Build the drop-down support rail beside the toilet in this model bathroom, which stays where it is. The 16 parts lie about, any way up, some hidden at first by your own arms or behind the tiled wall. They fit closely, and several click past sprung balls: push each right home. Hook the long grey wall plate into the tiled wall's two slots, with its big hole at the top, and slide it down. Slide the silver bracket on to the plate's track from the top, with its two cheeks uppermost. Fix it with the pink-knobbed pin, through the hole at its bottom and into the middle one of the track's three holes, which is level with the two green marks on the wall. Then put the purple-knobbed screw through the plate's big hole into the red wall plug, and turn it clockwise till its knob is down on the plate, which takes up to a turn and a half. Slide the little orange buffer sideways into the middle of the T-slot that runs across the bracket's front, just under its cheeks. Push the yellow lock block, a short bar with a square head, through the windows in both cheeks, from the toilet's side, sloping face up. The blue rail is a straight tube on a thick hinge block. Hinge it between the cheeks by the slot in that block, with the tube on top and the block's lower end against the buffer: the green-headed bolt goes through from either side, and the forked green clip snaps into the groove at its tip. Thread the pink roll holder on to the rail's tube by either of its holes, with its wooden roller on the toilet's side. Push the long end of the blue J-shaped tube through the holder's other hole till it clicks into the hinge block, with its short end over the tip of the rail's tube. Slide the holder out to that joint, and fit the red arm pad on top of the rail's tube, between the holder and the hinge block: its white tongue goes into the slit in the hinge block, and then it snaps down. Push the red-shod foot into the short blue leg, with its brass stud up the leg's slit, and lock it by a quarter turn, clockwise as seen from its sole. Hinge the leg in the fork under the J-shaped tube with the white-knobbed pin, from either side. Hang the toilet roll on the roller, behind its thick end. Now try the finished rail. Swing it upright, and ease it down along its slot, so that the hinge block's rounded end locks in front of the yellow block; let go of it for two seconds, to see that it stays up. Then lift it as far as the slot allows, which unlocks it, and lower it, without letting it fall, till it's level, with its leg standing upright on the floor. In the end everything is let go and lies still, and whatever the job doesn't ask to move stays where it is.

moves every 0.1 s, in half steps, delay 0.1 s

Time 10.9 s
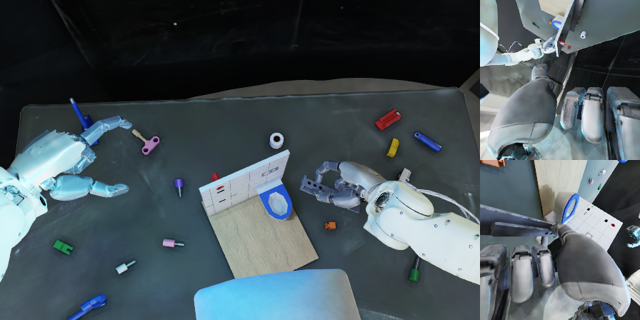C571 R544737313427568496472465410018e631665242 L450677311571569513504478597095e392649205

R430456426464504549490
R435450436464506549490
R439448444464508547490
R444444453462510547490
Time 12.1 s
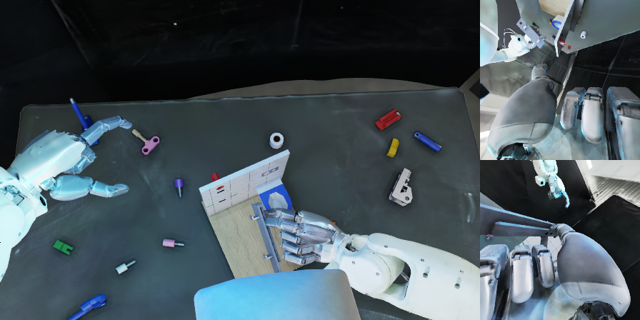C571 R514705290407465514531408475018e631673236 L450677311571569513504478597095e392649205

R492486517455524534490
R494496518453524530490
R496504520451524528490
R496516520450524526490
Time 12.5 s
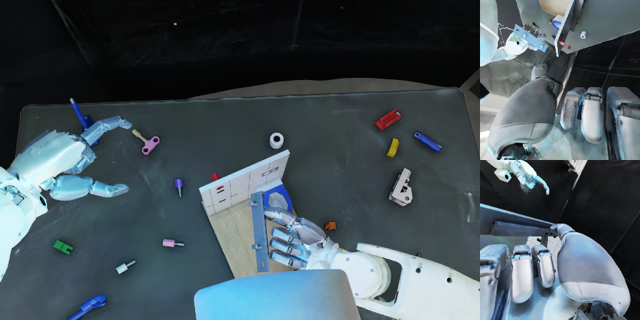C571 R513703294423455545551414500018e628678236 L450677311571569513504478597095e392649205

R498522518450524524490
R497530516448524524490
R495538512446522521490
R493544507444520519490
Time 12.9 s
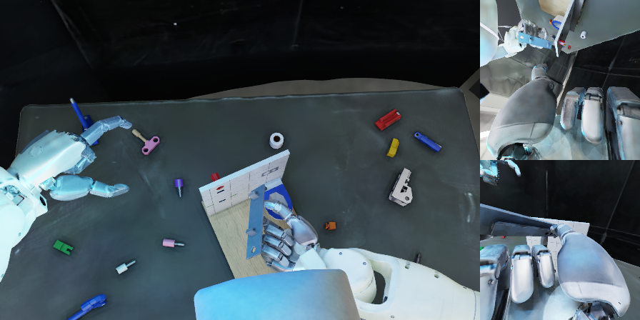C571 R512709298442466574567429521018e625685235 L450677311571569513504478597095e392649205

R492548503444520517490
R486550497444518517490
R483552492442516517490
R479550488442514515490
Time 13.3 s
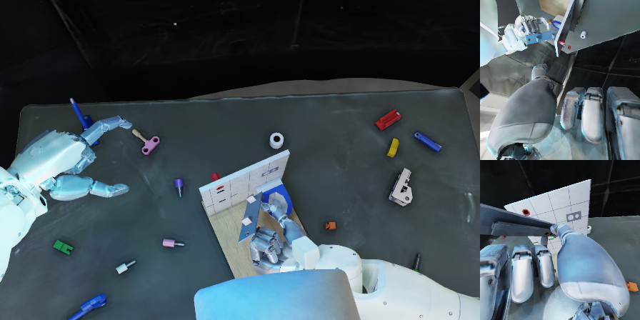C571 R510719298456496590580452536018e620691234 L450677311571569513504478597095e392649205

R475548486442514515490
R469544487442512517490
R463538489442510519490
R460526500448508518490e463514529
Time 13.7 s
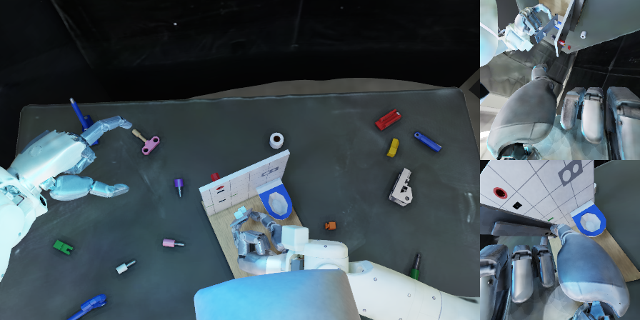C571 R505730296464531588588481543018e613697235 L450677311571569513504478597095e392649205

R457518512454508516490e462508539
R466506525473504510490
R475498528490502505490
R489498515
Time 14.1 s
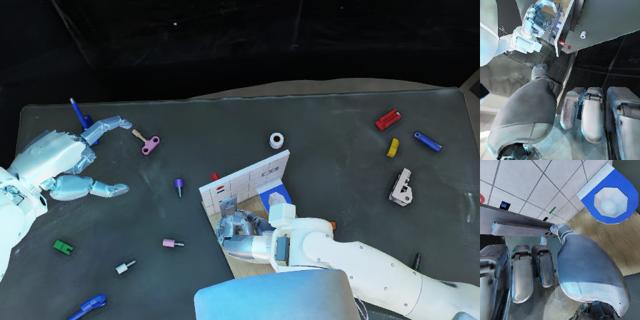C571 R497733299463551578591501542018e606700240 L450677311571569513504478597095e392649205

R496498504e499494510
Re503494508
hold
hold
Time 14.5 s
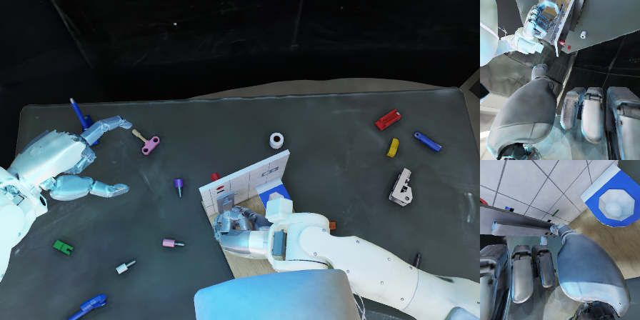C571 R496733300463551578591502541018e605699242 L450677311571569513504478597095e392649205

hold
R498500504
R495502508502500498490
R495500506
R498500504
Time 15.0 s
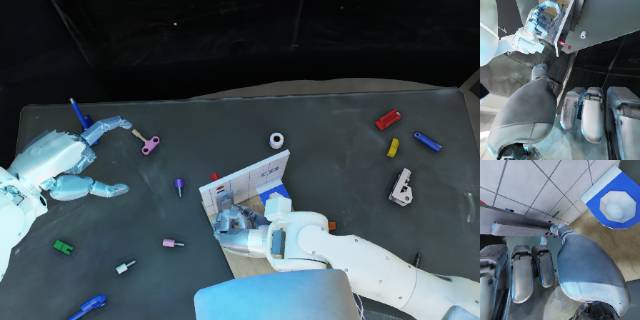C571 R496733301464551578591502541018e604699243 L450677311571569513504478597095e392649205

Re503490510
Re503490510
hold
hold
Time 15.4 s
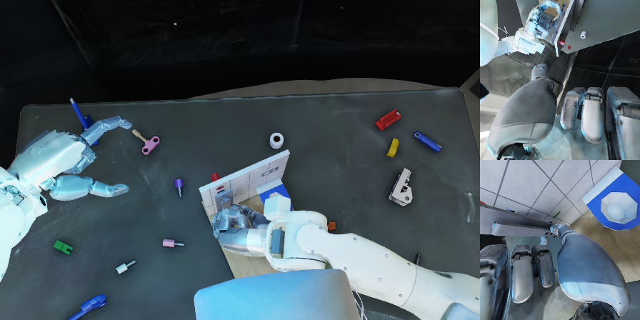C571 R495733301464551578591501541018e604698244 L450677311571569513504478597095e392649205

hold
hold
R498500502
R497500506
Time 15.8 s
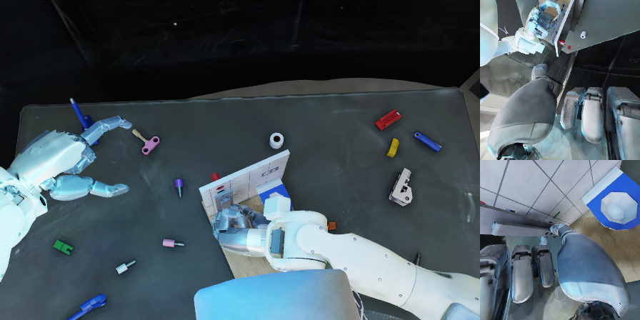C571 R495733301464551578591501541018e604698244 L450677311571569513504478597095e392649205

R495500506
R495500506
R498500504
Re501494508
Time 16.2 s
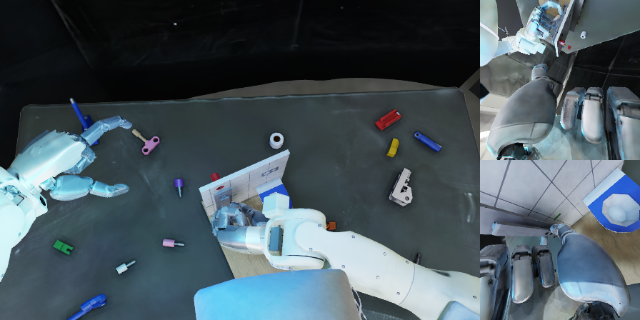C571 R495733302464551578591501541018e603698245 L450677311571569513504478597095e392649205

Re501494508
hold
hold
hold
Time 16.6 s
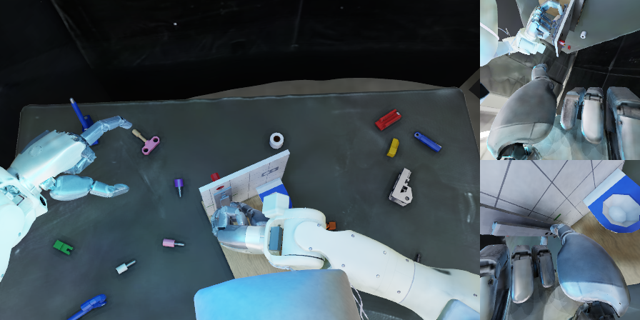C571 R495733303464551578591501541018e603698246 L450677311571569513504478597095e392649205

R495498506
R493498509
R493500511
R493500511500502500490
R495502506
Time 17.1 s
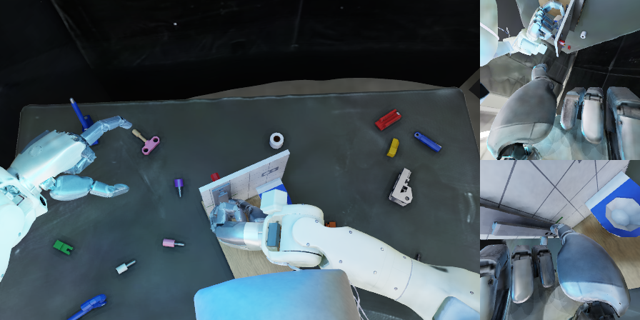C571 R494733305464551578591501541018e602698247 L450677311571569513504478597095e392649205

R498504500
R498506500
R500506500e503492508
R500506500e503492508
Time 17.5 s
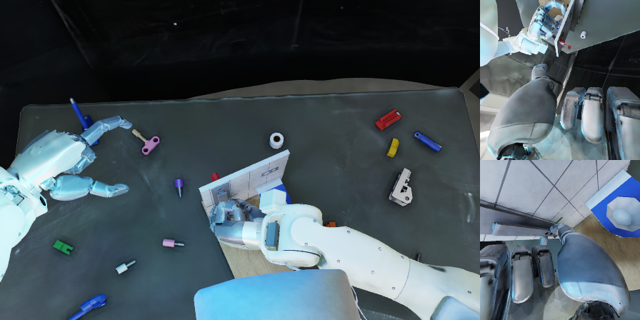C571 R494734305465551579592501540018e602698247 L450677311571569513504478597095e392649205

R500504500
hold
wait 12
R498502500500500500519
R498502500500500500519
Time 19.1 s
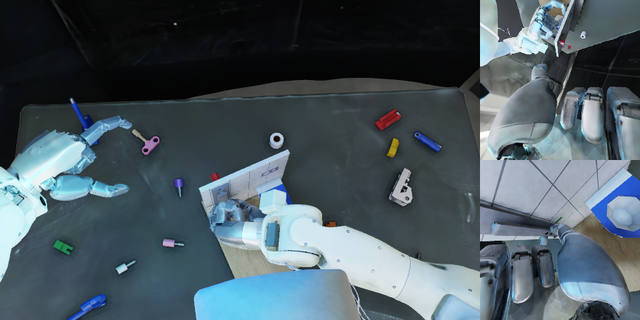C571 R494735305465551579592501540018e602697248 L450677311571569513504478597095e392649205

R500502500500500500514
hold
hold
hold
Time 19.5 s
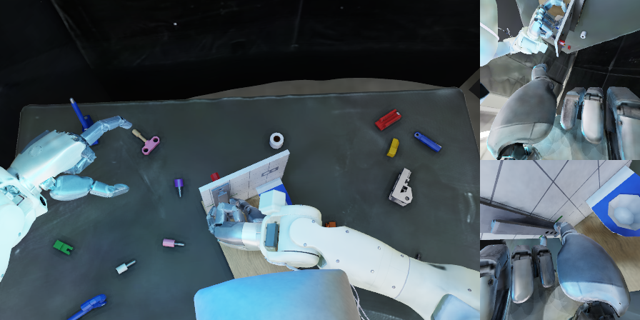C571 R493735305464551578591502540031e602697248 L450677311571569513504478597095e392649205

hold
hold
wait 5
R501496490
R505492484
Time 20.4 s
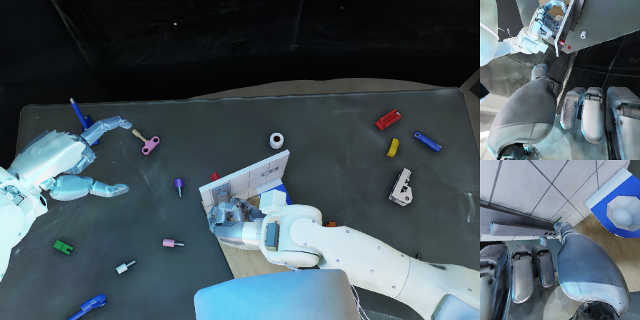C571 R494735305465551579592501540031e603697247 L450677311571569513504478597095e392649205

R512484473
R517478465
R520482474506500497500
R523486484513500493500
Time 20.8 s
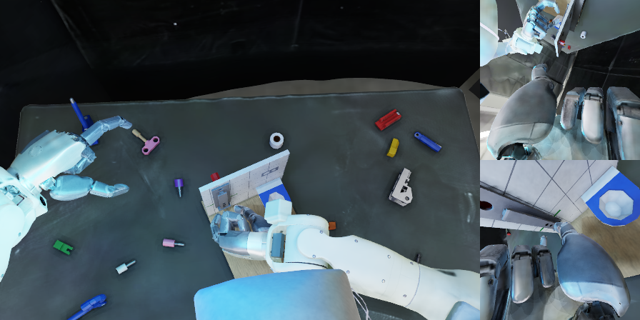C571 R496731299465550579592501540031e607696245 L450677311571569513504478597095e392649205

R534486501531496485500
R545486516548494478500e538464505
R544482522554492479500e535460509
R540476526556490477500
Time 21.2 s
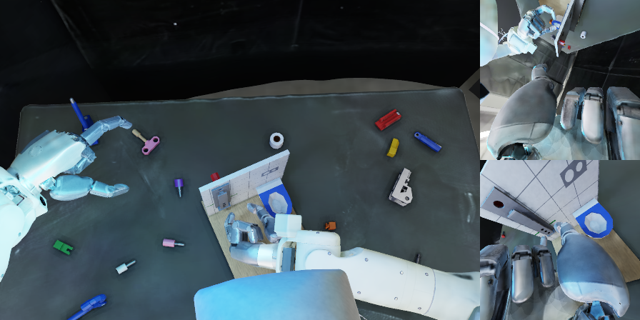C571 R504728300467531589589478540031e613691245 L450677311571569513504478597095e392649205

R532472521554486477500
R528470519554484477500
R525470514554484477500
R519468510554482477500
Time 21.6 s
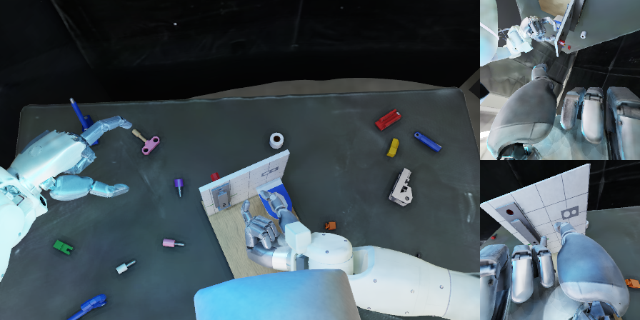C571 R511721305460498592578447533031e618685245 L450677311571569513504478597095e392649205

R516468505554480475500
R514470501552478474500
R510474495550478474500
R511478491551478472500
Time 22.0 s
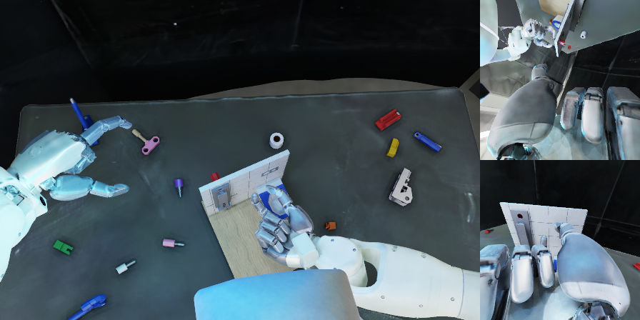C571 R514714305443471577562423517031e623679245 L450677311571569513504478597095e392649205

R509482489551476470500
R509486487549476470500
R512492483547476470500
R512496481549476468500
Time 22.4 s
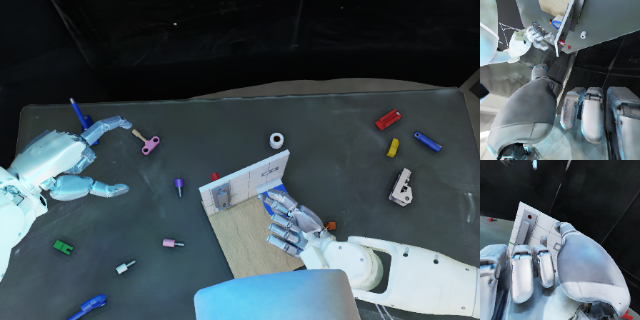C571 R515710302424461551542409493031e626673245 L450677311571569513504478597095e392649205

R514502483547476468500
R514506483547476468500
R518512483547476466500
R520516484545478466500
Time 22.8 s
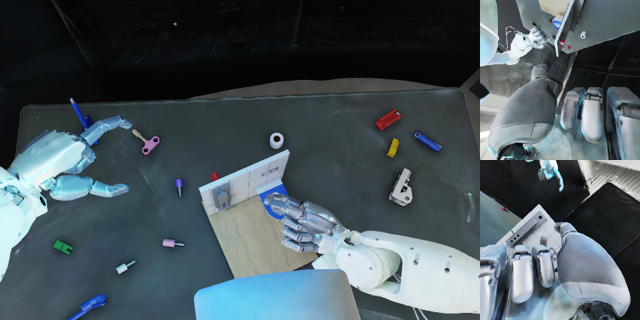C571 R518711298408468522523409465031e629668244 L450677311571569513504478597095e392649205

R523520486545478464500
R527524488545476464500
R533528493545478464500
R535530493545478464500
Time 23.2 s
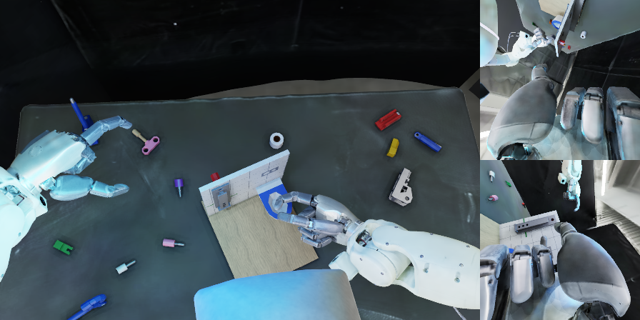C571 R523715295400492497508422438031e631663243 L450677311571569513504478597095e392649205

R538532499543478464500
R542534502544478462500
R546536506546478462500
R549536510543478464500
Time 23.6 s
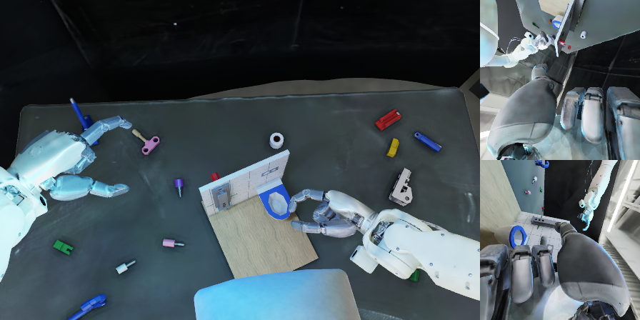C571 R532723295405524482502447415031e633659241 L450677311571569513504478597095e392649205

R553534513543476464505
R555534517544476462505
R558532521544476462500
R564532524542476461500
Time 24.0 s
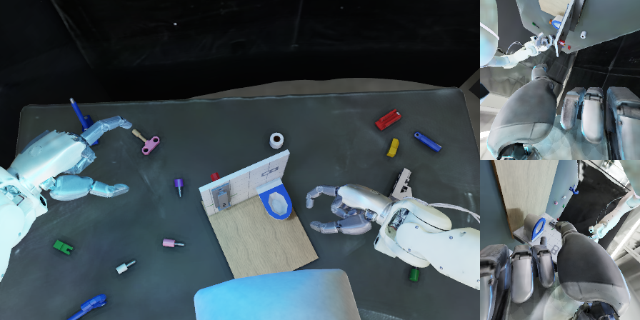C571 R543731298420556479508476403035e634656240 L450677311571569513504478597095e392649205

R566530526539474463500
R570528530539472463500
R572526530540470461500
R575524533540470459500
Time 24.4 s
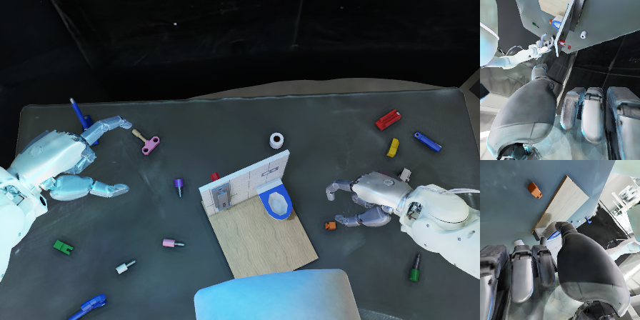C571 R558737304444582487526502403035e635654239 L450677311571569513504478597095e392649205

R579522535536468461500
R583520537534468461500
R585518540530466458500
R587516540528464458500
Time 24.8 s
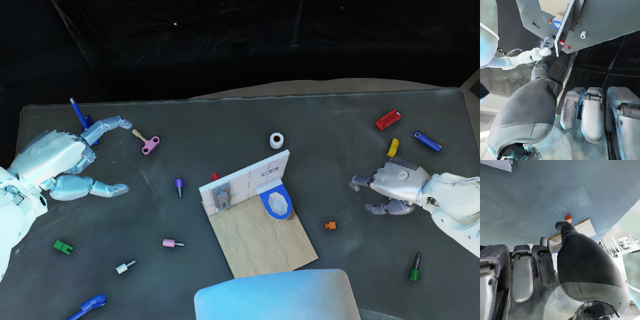C571 R576742311474597501552515416035e635652240 L450677311571569513504478597095e392649205

R591514542526462458500
R595512542522460458500
R583512541517464461500
R575514543513466465500
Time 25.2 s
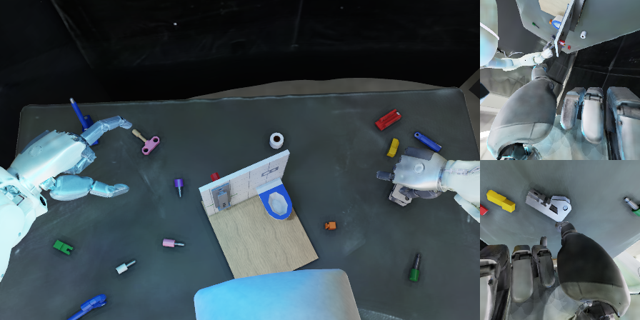C571 R596745320503599516577508437035e633651243 L450677311571569513504478597095e392649205

R547516532508476479500
R520518524503488492500
R507512511500494496500e484492525
Re491486513
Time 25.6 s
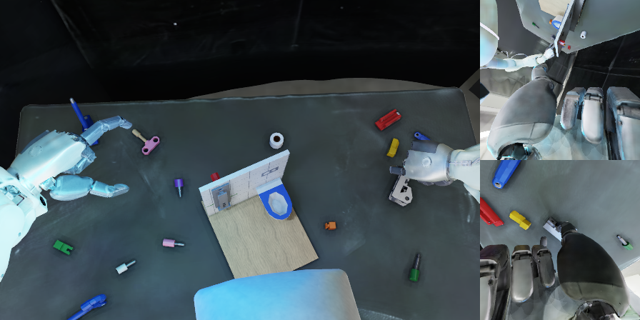C571 R605748327514597522586499449035e629651249 L450677311571569513504478597095e392649205

R498498502
hold
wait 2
R500518502498500498500
R499536506494500495500
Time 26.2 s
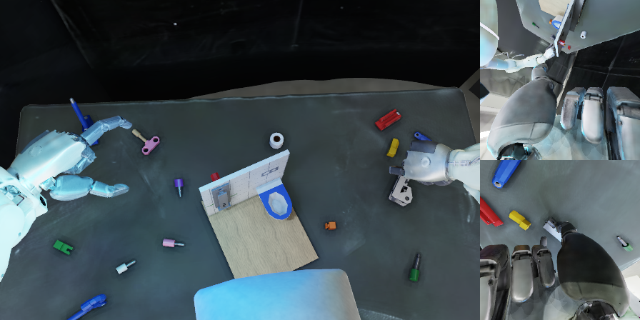C571 R605749327515596522586499449035e628650251 L450677311571569513504478597095e392649205

R498530504
R498518502e482494523
R502512502e482488523
R499508506
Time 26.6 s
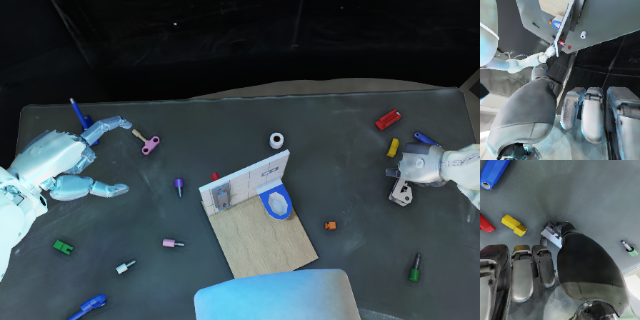C571 R605755327516597520586496449035e624652255 L450677311571569513504478597095e392649205

R500508502
R500506500
hold
Re493492507
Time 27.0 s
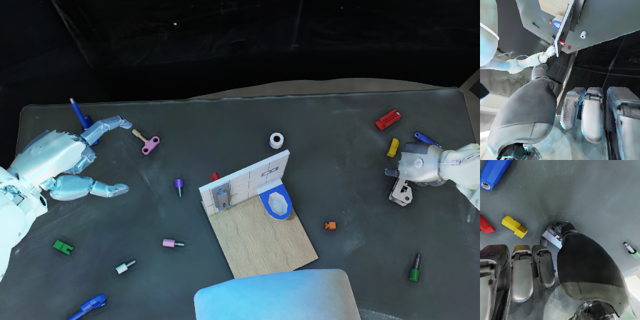C571 R606756328516597520586496450035e623652257 L450677311571569513504478597095e392649205

Re493492507
hold
hold
hold
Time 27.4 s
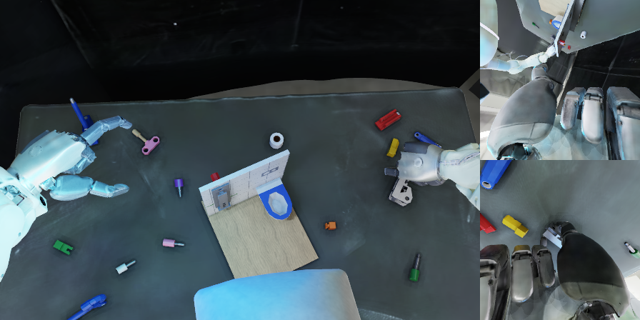C571 R605756328516597520586496450035e622651258 L450677311571569513504478597095e392649205

hold
hold
hold
hold
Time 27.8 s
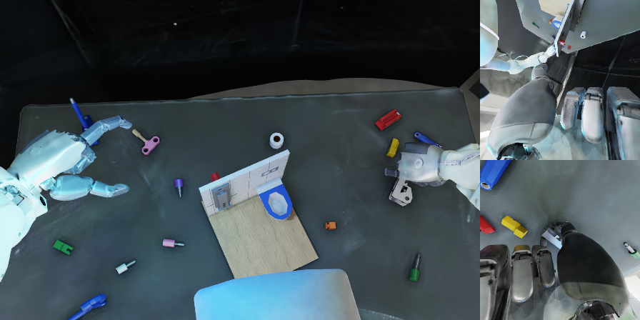C571 R606756328516597520586496450035e622651258 L450677311571569513504478597095e392649205

R500500500500500500463
R500500500500500500463
R500500500500500500485
R500500500500500500485
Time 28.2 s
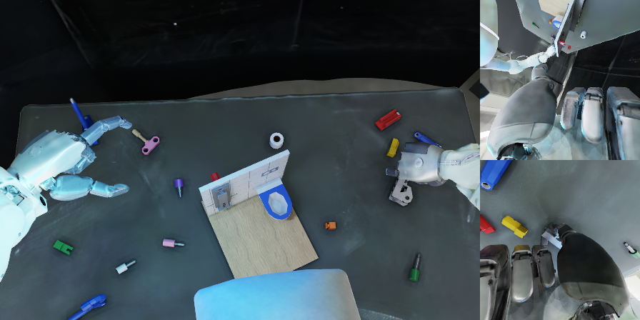C571 R606756328516597520586496450018e622650258 L450677311571569513504478597095e392649205

R500500500500500500485
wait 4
R500492500
R500484500
R502474500
R502466500
R502466500e502468498
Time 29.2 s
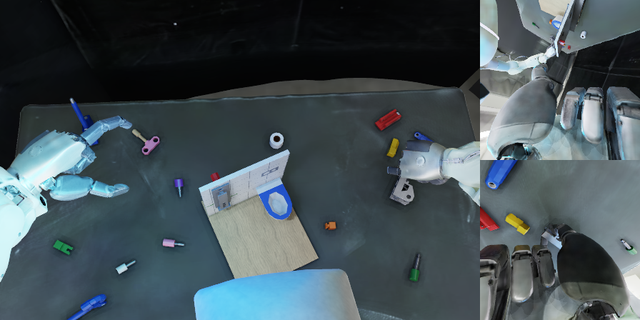C571 R605752328516597520586496450018e623648257 L450677311571569513504478597095e392649205

R502472500e498468502
R500482504
R500496502
hold
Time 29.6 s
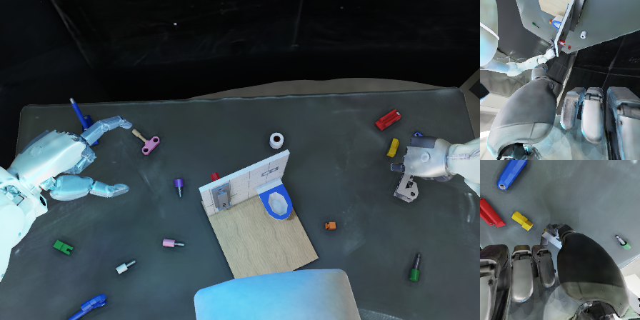C571 R606747328516597520586496450018e624643256 L450677311571569513504478597095e392649205

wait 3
R498482502500504502490
R498464504500506502490
R478450502491524509490
R456446500482542517490
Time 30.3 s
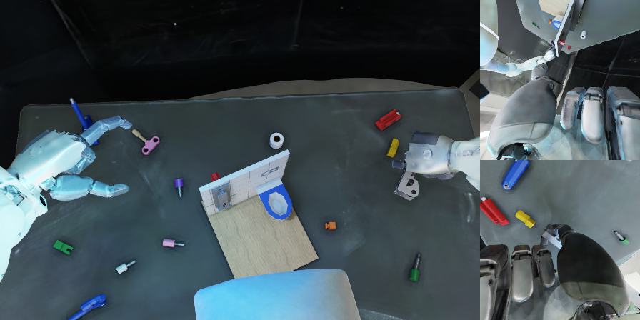C571 R604742328515597517583497445018e625641255 L450677311571569513504478597095e392649205

R444460493474546520490e496476500
R439478483468544521490e491484507
R432486474464540521490
R429488468462540523490
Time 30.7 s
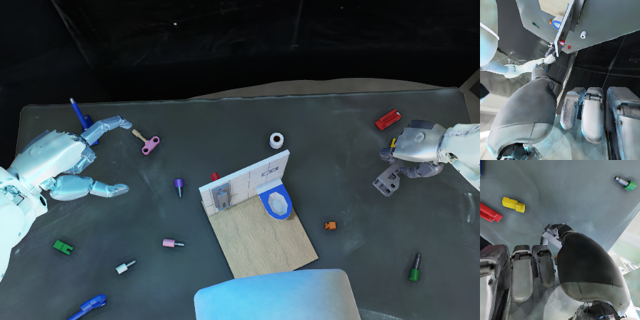C571 R592735326502600493561494421018e625638254 L450677311571569513504478597095e392649205

R425490457458536522490
R426490451454532522490
R421484445452528522490
R417480439450524522490
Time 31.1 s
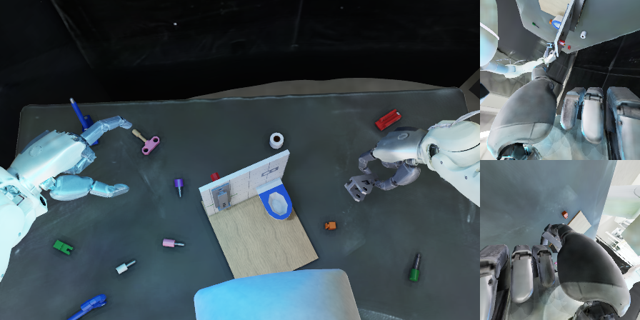C571 R575732316479591463540474412018e624638256 L450677311571569513504478597095e392649205

R416474432448520522490
R414470428446516521490
R418468425448510520490
R421466421450508520490
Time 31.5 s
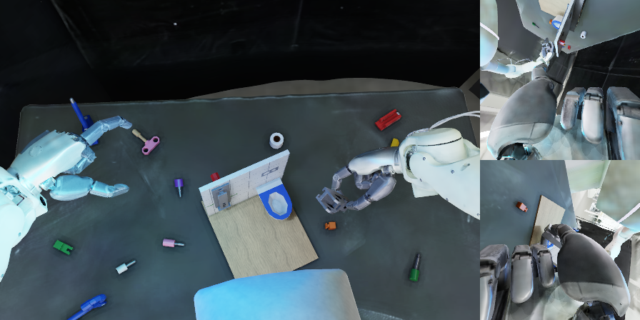C571 R557726301459565436535447423018e622639257 L450677311571569513504478597095e392649205

R428474423460504517490
R440484426471502511490
R460496448483502507490e507516495
R479504468494500503490e509514493
